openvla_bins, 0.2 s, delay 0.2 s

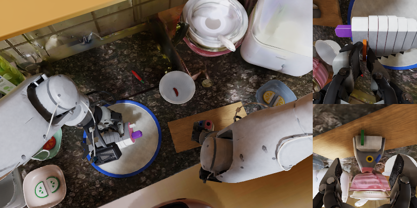R 164 91 754, 5 -9 99, -99 -14 4, 83. L -109 70 688, 45 34 83, -87 35 34, 5. Camera 812, 0 -33 -94

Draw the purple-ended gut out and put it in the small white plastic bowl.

118 127 121 116 115 150 177 128 128 128 128 128 128 0
